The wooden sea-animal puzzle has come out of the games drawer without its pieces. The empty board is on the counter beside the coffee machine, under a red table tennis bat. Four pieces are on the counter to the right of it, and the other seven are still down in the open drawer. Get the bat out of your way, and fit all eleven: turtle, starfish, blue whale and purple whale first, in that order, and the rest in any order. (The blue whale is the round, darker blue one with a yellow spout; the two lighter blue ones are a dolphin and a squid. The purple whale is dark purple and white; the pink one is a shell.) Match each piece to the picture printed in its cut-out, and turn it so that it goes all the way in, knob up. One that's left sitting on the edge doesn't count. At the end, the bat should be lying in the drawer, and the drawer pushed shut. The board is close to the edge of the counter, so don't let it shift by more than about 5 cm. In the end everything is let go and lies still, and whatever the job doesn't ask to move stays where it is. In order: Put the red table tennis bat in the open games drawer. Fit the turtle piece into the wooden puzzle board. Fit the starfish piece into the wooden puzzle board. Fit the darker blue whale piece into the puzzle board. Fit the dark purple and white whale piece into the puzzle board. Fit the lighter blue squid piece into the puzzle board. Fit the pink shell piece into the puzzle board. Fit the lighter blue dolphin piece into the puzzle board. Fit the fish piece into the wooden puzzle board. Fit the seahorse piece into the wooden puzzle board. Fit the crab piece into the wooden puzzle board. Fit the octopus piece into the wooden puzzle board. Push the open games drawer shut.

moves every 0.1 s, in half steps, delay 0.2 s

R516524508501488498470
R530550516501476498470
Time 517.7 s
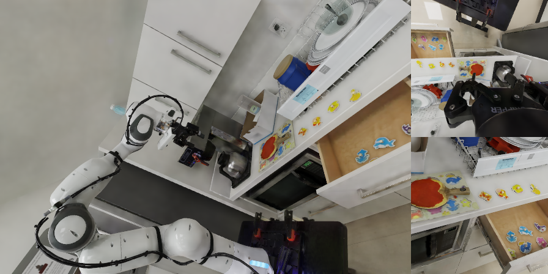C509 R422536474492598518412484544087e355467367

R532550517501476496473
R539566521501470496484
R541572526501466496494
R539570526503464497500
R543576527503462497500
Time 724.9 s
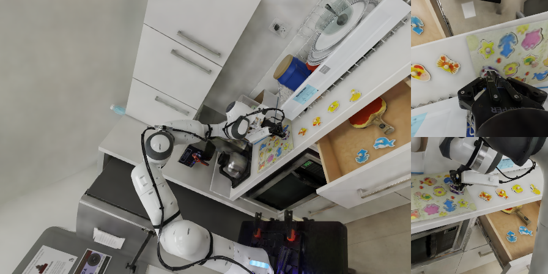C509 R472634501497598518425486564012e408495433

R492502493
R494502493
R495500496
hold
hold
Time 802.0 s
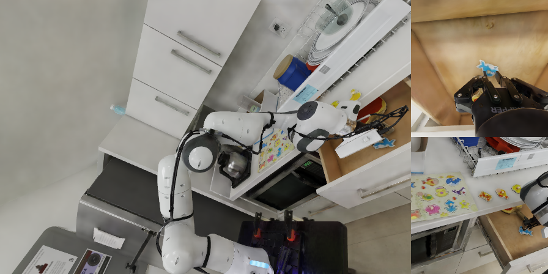C509 R518675423510598518415499552032e442524400

R507520503
R507520503
R507520503
R507516503
R507512505
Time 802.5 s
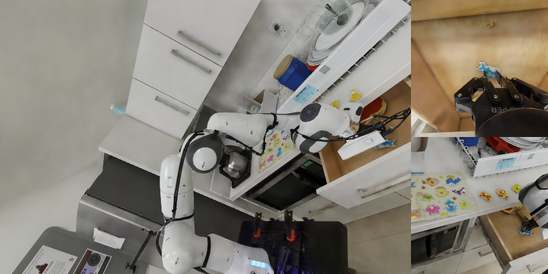C509 R518678423510598518415499553032e442526400

R507508505
R505506504
R506506502
R506506502
R504506501
R502504501
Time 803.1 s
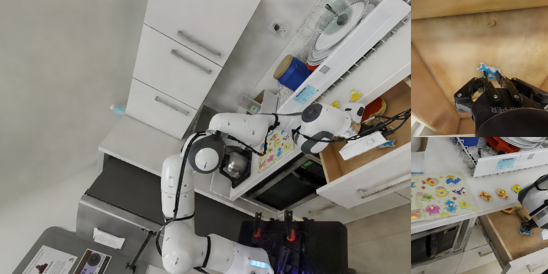C509 R519679423510598518415499552032e443528401

hold
hold
hold
R500500500500500500468
R500500500500500500468
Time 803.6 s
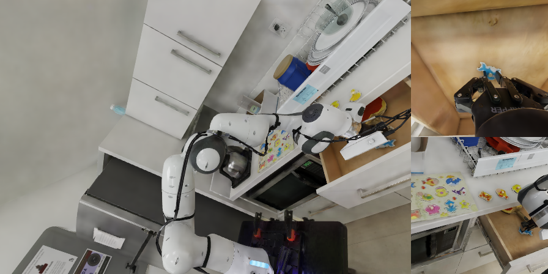C509 R519679423511598518415500552032e443528401

R498500499500500500471
R496500499500500500481
R496500499500500500488
R496500499500500500488
R496500499499500502488
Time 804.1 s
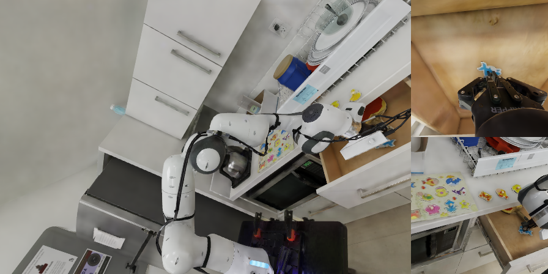C509 R520679424511598518415500552011e442527400

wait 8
R496460499
R496422499
R496374499497496501490
R493332502495494502490
R489358502495494502490
R475350510494494504490
R466350515494494504490
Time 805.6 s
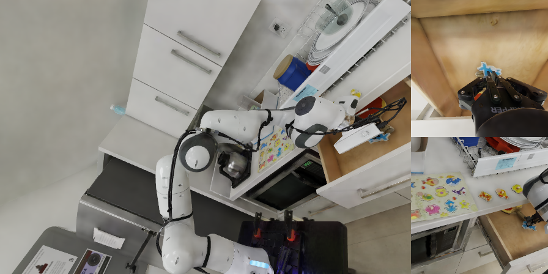C509 R522664424510598518413500550011e439518401

R453346533494494504490
R442338551494494504490
R448378542495496502490
R433394558495496502490
R423410573494496504490
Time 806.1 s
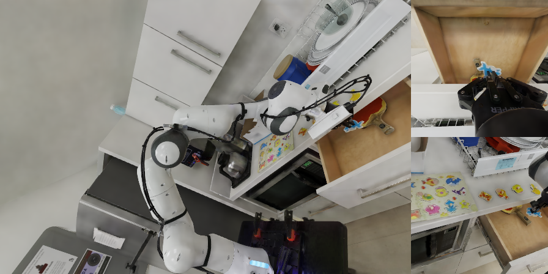C509 R518641431508598516410500544011e429500404

R418430580494496504490
R423442584495496502490
R427452579
R443464553
R448470551496498500490
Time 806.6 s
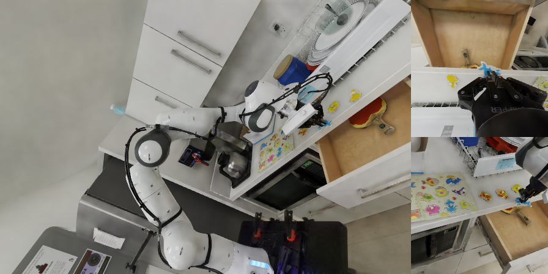C509 R506631446505599515409499540011e420491409

R450476554
R445478565496496500490
R453480557
R451478561
R450478562498498499490
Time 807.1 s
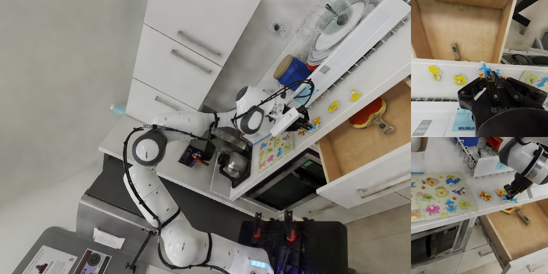C509 R497630458503599513407498537011e415489414

R446478569498498499490
R455478556
R452478559498498499490
R450478562498498499490
R445480571496496499490
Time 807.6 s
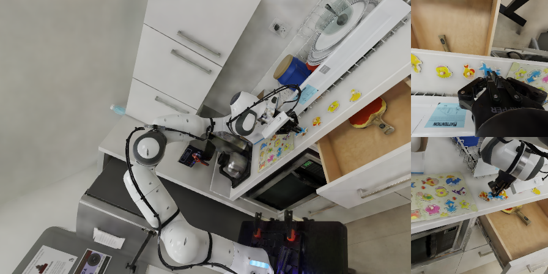C509 R488630470502599512406497535011e412488419

R454480559
R452480563497498501490
R453480566497498501490
R451480573497498501490
R462480565
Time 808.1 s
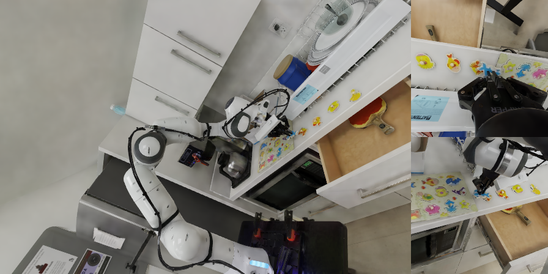C509 R479630481500599511405497531011e408488423

R460480570498498499490
R461482573498498499490
R456484582497496501490
R467488571
R465492574
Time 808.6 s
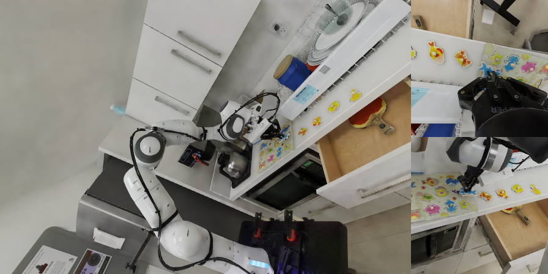C509 R470628493499600509404497528011e405488427

R466496579498498499490
R458496587497496501490
R466496577
R465496581
R464496583500498500490
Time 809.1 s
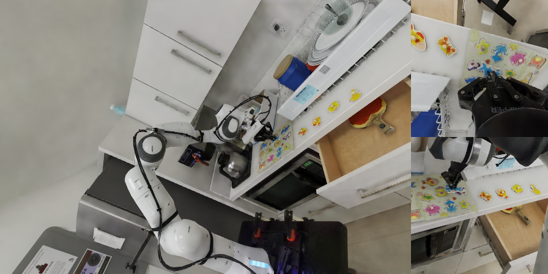C509 R461628505498600508403496525011e402490432

R459496589498496499490
R466496577
R465496581497498501490
R463496585497498501490
R458496593499498502490
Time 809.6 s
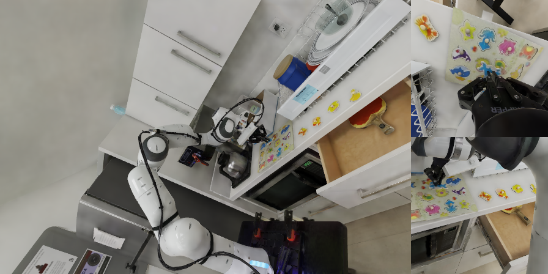C509 R453628517497600507403495522011e399493437

R467496580
R464500583500498500490
R466500579498498499490
R466500579498498499490
R469500576498498499490
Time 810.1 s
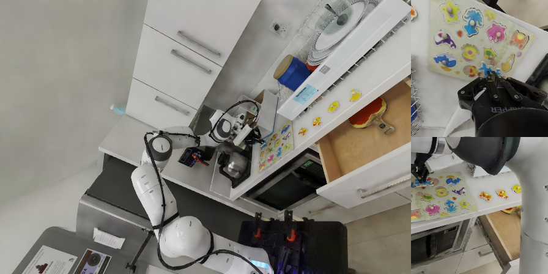C509 R445628529495600507402494519011e397496442

R478498562
R487508551
R493514540
R496518533500500500490
R495516530
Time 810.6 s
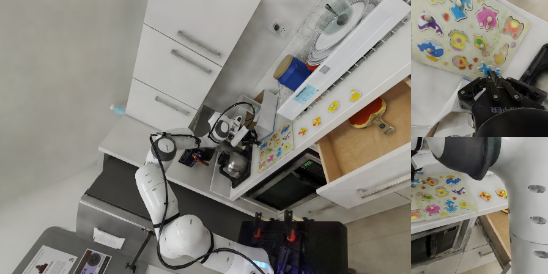C509 R440629538495600506402494517011e396501446

R495514530
R495510530
R495508530
R496508528
R496504526
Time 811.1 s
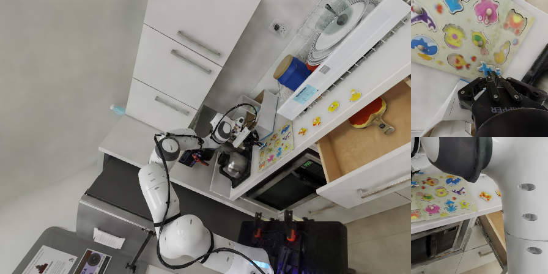C509 R439633539494600505402493516011e396504448

R498500523
R500496522
R500492522
R500492522
R501492520
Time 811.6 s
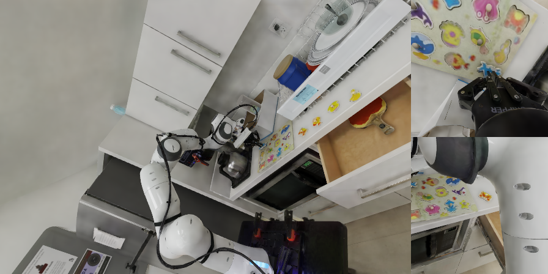C509 R438635540494600505402493516011e396505449

R500494517
R498498510
R499500504
hold
hold
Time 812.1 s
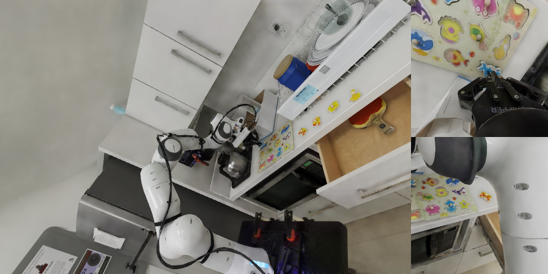C509 R438634543495600506402494517011e396506449

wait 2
R499502497500496500490
R498506495500492500490
R498508495500492500490
R498510495499494502490
R499510497
R501510498
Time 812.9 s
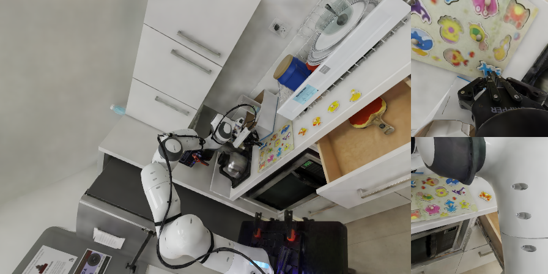C509 R438635542495600505402494516011e396506450

R500508500
R500506500
hold
hold
hold
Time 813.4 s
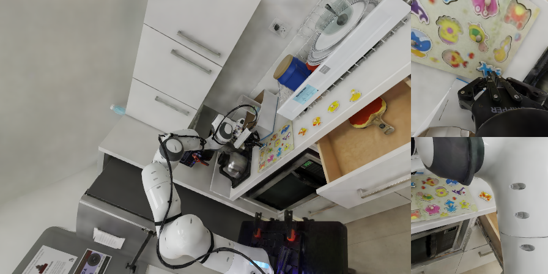C509 R438636542495600504402494516011e396507450

hold
R503502503
R504502506
R504502506
R503502508
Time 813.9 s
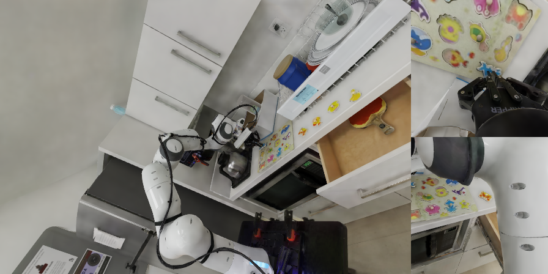C509 R438636542495600505401494514011e397507450

R503502508
R503500508
R502500507
R502500505
R502500505
